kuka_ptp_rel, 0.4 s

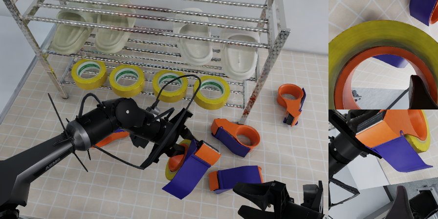R joints -1 46 -41 57 69 26, 161 -128 258, 35 79 -51, -42 -35 -84, 56. L joints -33 91 -72 -42 47 -57, 292 -9 191, 15 -69 -71, 67 -46 59, 29. Camera 13 2 768, 54 10 -84, 18 -98 0

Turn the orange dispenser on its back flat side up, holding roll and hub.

R: PTP_REL {A1 4.46, A2 17.79, A3 -3.14, A4 9.36, A5 -4.49, A6 6.84}
R: GRIP(56.9)
L: PTP_REL {A1 8.16, A2 -0.67, A3 3.90, A4 -20.57, A5 2.13, A6 4.04}
L: GRIP(0.0)
